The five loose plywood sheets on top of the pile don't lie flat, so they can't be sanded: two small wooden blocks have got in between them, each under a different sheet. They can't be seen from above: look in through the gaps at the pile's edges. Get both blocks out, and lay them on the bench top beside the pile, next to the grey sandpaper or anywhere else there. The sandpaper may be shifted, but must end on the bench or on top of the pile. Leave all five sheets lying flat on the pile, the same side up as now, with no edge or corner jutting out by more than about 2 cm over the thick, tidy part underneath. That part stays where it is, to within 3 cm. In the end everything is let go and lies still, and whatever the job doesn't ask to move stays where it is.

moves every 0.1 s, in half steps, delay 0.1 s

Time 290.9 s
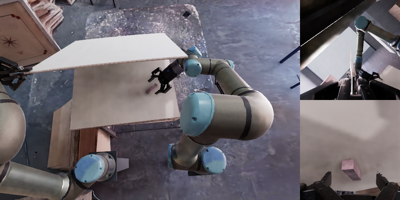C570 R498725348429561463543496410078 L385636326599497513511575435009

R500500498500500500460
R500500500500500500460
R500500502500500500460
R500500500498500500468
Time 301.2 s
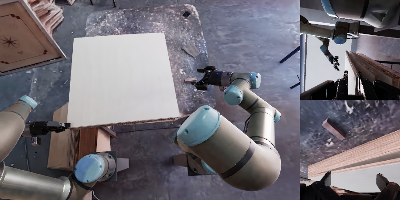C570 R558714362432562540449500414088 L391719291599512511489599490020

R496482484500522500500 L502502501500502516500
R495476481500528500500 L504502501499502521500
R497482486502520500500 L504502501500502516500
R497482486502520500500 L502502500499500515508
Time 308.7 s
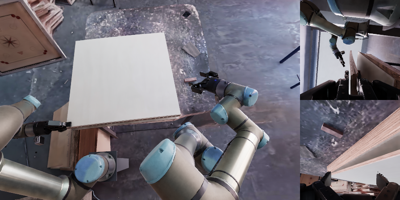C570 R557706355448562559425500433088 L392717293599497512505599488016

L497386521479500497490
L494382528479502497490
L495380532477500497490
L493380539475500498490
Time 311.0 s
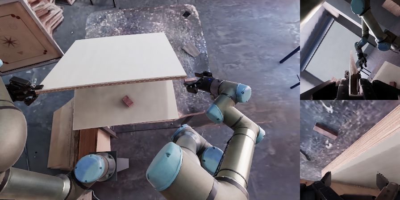C570 R549711356448567553428499431088 L388654316599497513510584447016

R418542501489492490500
R407542497489492490500
R400540495491494490500
R391538490495494489500
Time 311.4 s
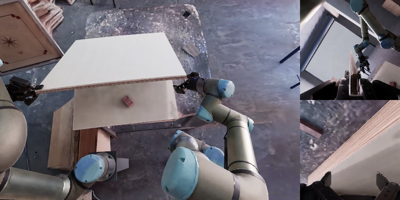C570 R534718356449573546432499427088 L388654316599497513510584447016

R386536486500498490500
R380530481503498493500
R378524471
R377518465506500501500
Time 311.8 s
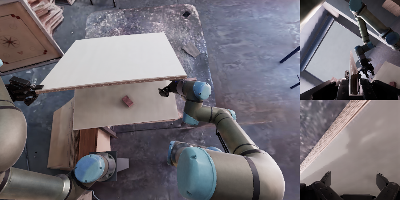C570 R511724353453576545433503426088 L388654316599497513510584447016

R377514455507500503500
R381508448510502506500
R387504440508502508500
R397500436509502512500
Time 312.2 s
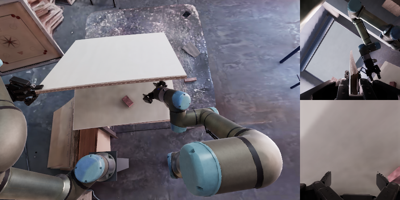C570 R491726345452572549433505426088 L388654316599497513510584447016

R407496435507500513500
R420494437508500515500
R433492442505502513500
R447494449503502512500
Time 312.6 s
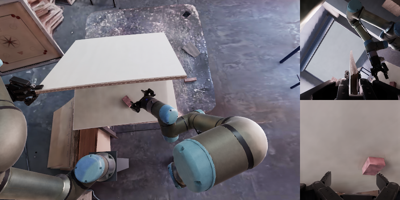C570 R475725334446565553432503427088 L388654316599497513510584447016

R462494462502500510500
R476498477501500506500
R489500490
R497500497
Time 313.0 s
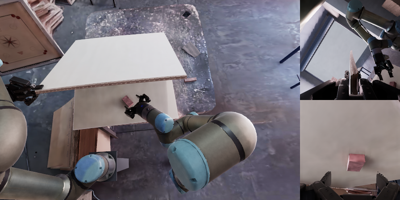C570 R468724328443562554431500427088 L388654316599497513510584447016

hold
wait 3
R493510504
R486518509
R480524513500504500500
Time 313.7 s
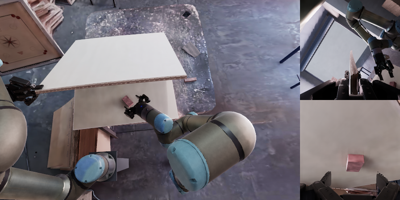C570 R468725328443562554431500427088 L388654316599497513510584447016

R480522513
R480520513
R482518512500502500500
R487512507
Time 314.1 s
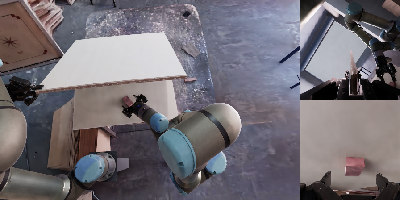C570 R464729330444562555430500429088 L388654316599497513510584447016

R491514506
R492514508
R490516509
R492512508
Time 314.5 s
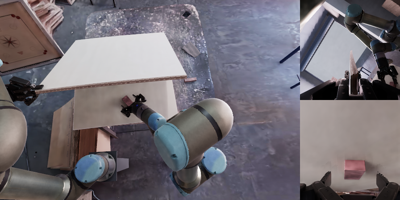C570 R462731331444562555429500429088 L388654316599497513510584447016

R495508505500502500460
R499502502500502500460
R500500500500500500460
R500500500500500500460
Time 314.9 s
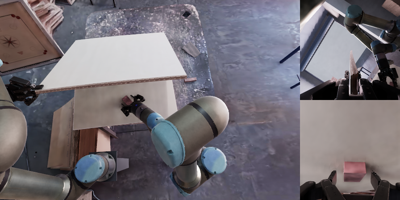C570 R462733332445562556429500430061 L388654316599497513510584447016

R500500500500500500460
R500500500500500500460
R498500500500500500464
R500500500500500500464
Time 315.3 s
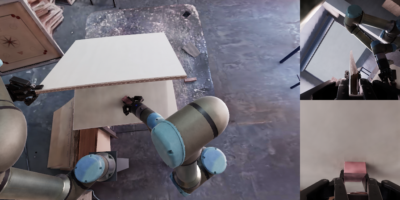C570 R462732332445562556429500430036 L388654316599497513510584447016

R500500500500500500464
hold
hold
hold
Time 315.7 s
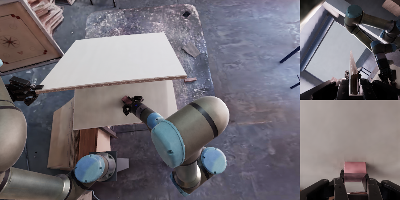C570 R461732332445562556429500429036 L388654316599497513510584447016

hold
R501476494
R503450485
R501454485
R500480492
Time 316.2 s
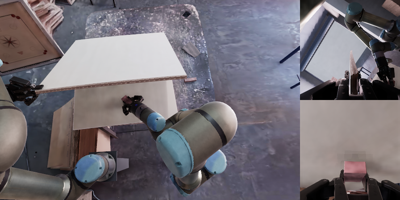C570 R462727331445562556429500430036 L388654316599497513510584447016

hold
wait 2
R504500501500498500490
R522500505499492496490
R543500508498484492490
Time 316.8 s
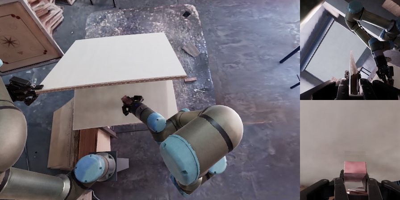C570 R462726330444562555430500429036 L388654316599497513510584447016

R561496506496478491490
R568490501495474495490
R568484494498472499490
R563478489501474504490
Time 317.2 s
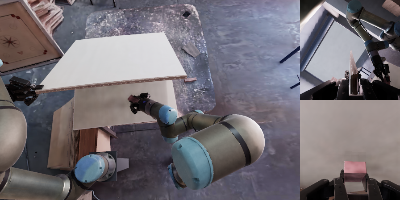C570 R473726331440566545440501420036 L388654316599497513510584447016

R553476488504478507490
R539476491504484509490
R523484495504490507490
R510490498503494503490
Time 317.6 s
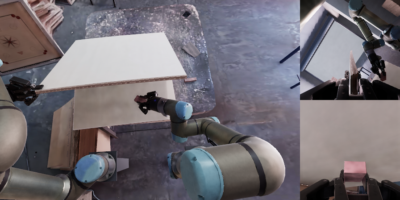C570 R482722329432563538451500413036 L388654316599497513510584447016

hold
hold
hold
hold
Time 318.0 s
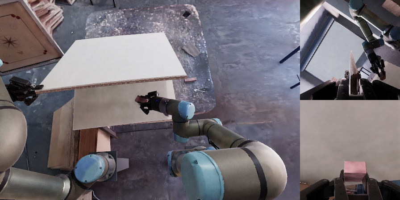C570 R483721329431562537453500412036 L388654316599497513510584447016

R505500505500502500490
R523506517500504498490
R549510536497508497490
R577516550497510495490
R600518561496512493490
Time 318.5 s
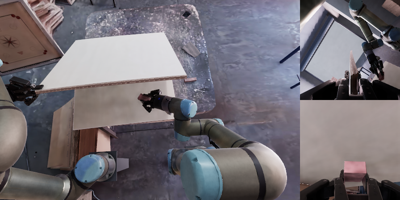C570 R490722334433563539449500414036 L388654316599497513510584447016

R620520564498514492490
R636520563497518495490
R649518556497520497490
R654516544498520499490
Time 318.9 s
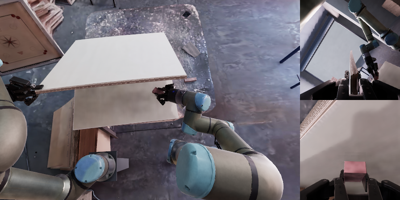C570 R514726346440567545440500420036 L388654316599497513510584447016

R656512534498520500490
R651508524500522502490
R645504513503522503490
R632500504505522505490
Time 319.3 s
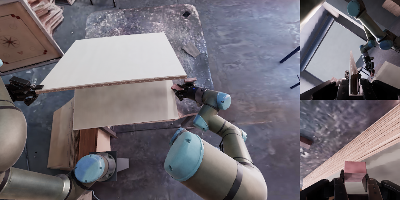C570 R539728350446567551431500427036 L388654316599497513510584447016

R618498497505520505490
R601498495505518505490
R583498493505516503490
R562496494505512503490
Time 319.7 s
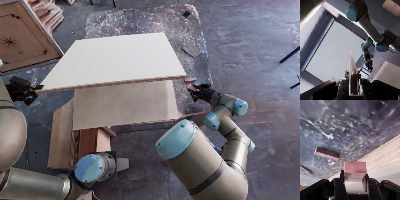C570 R562728350451563561422500438036 L388654316599497513510584447016

R536496496504508501490
R516498496
hold
hold
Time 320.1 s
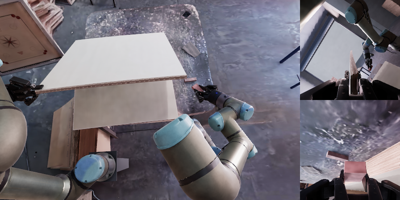C570 R567727349453562563420501440036 L388654316599497513510584447016

hold
hold
R498512500 L501510494
R498520500 L501520487504500501490
R498528500 L502528483506500501490
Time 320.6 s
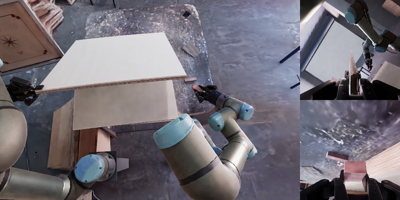C570 R567729349453562563420501440036 L388656315599497513510584447016

R500526500 L502526483507500503490
R500528500 L504524483506500501490
R500526500 L504526481506500501490
R498526500 L504526481506500501490
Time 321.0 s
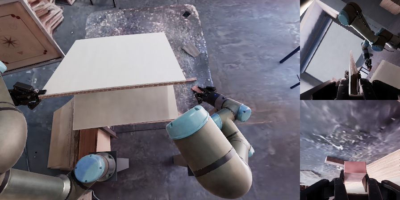C570 R567733349453562563420500440036 L388661313599497512509586450016

R500520500 L501520485
R500522498 L501520487504498501490
R500522500 L503522485506498501490
R500528500 L502528483508500500490
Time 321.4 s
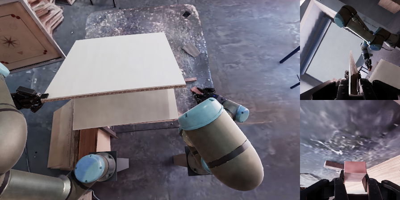C570 R567737349453562563420501440036 L389665310599497513509588453016

R500526500 L502526483506500501490
R498528499 L502528483506500501490
R500526500 L502528483506500501490
R500528500 L502528483506500501490
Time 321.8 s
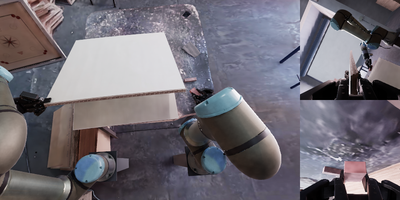C570 R567742349453562563420501440036 L389670307599497513508590457016

R500520500 L501522487
R498514500 L501522487504500501490
R500508500 L501524487506500501490
R500510500 L501530485506500501490
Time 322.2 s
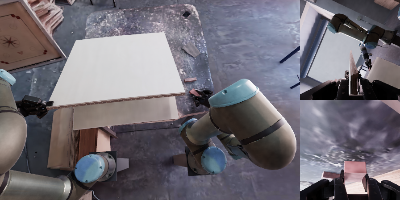C570 R567745349453562563420501440036 L390675305599497512508591460016

R500510500 L501530485506500499490
R500510500 L501530487506500501490
R500508500 L503530485506500501490
R498508500 L501530485506500501490
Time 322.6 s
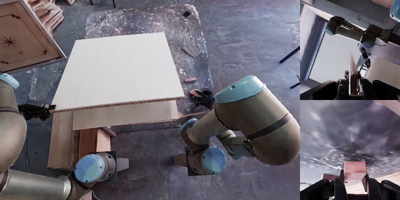C570 R567747349453562563420501440036 L390680303599497512507593464016

R500508500 L502522489
R498504500498500500530 L500522490504500501490
R500502500500500500530 L502524489504500501490
R500500500500500500530 L501532487506498501490
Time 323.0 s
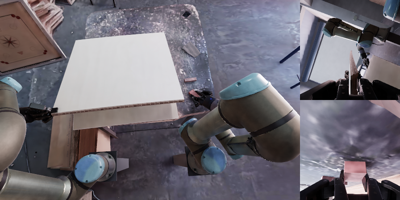C570 R566748349453562563420500440045 L390686301599497512507594467016

R500500500500500500521 L501532487506500499490
R500500500500500500508 L502530489506500501490
L502530489
L502530489506500501490
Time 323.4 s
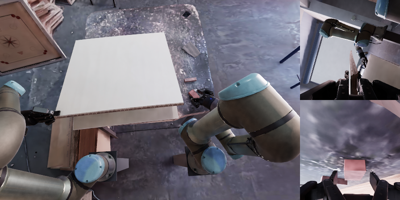C570 R566748349453562563420500440066 L391691299599497512506595471016

L500524492
R500488500 L500524492506498501490
R500476500 L502526491504498501490
R502468500 L502532489506500501490
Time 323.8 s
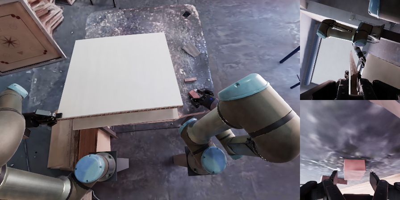C570 R566747349453562563420500440066 L391695297599497512506596474016

R502468500 L502532491506500499490
R502468501 L502532491506500499490
R500468502 L502532491506500501490
R500470502 L500530492
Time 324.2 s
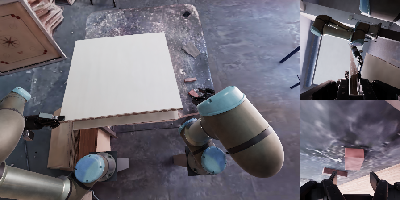C570 R567741349453562563420500440066 L391702296599497512506597478016

R500476500 L501524494504500501490
R500474500500500500522 L501524494504498499490
R500472500500500500522 L501528494506500501490
R502468501500500500521 L501532494506500501490
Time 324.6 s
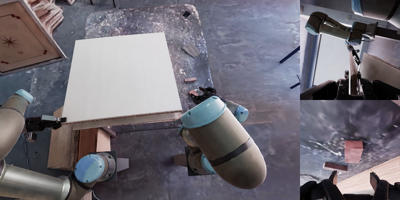C570 R566736349453562563420500440081 L391707295599497512505598481016

R502468501500500500507 L501532494506500501490
R500468500 L503532495506500499490
R500468500 L501532496506500499490
R500468500 L501532496506500501490
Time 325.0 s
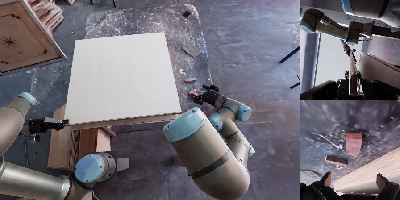C570 R566731349453562563420500440088 L392712294599497512505599485016

R502474501 L501524496
R502486501 L501524496504498501490
L501526498504498499490
L500532498506500501490
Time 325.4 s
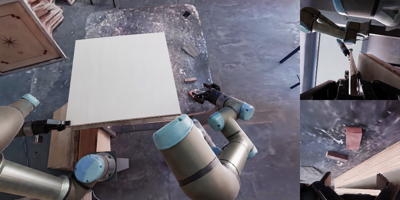C570 R566727349453562563420500440088 L392717293599497512504599488016

L500532498506500501490
L501532498506500501490
L501532498506500499490
L501532498506500499490
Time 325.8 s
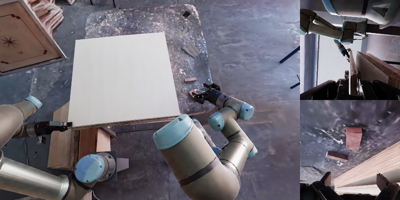C570 R567727349453562563420500440088 L392723293599497512504600492016

L500526498
L502510500502500508514
L502498501500500516506
L502494501500500527511
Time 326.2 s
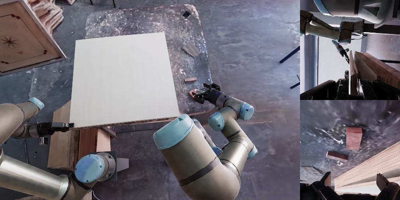C570 R567727349453562563420500440088 L392727293599499512502600495021

L502498501499502531500
L504500499499502533509
L504498499498502533500
L504498499499500533508
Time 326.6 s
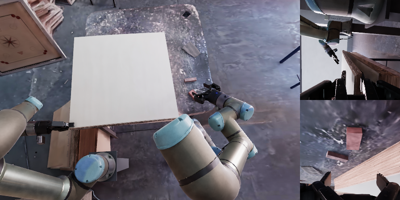C570 R567727349453562563420500440088 L393727293598518511482598494030

L504500499499500533500
L504500499499500529506
L504500501498500525500
L502500501499500521505
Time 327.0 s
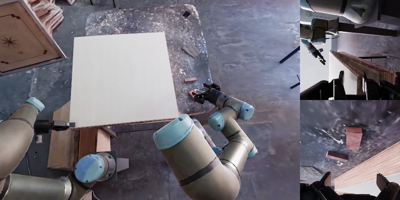C570 R567727349453562563420500440088 L393727293592537510463593494037

L502500501500500516500
L491504498500500508500
L480506494
L472508492
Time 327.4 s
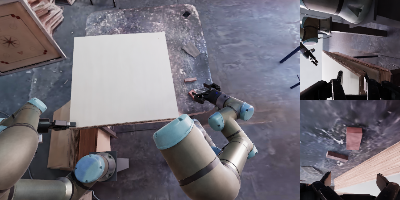C570 R567727349453562563420500440088 L393728293589545510455589493041

L470506493
L470506493
L474504494
R500470498 L474458494500500500540
